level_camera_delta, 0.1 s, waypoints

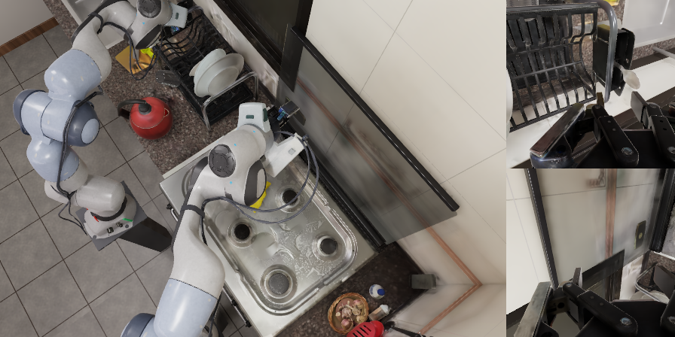R 90 978 453, 46 66 60, -54 74 -40, 88. L -320 1188 969, -5 83 55, -52 -49 70, 40. Camera 1548, 0 96 30, 100 0 0

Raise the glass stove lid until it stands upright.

done
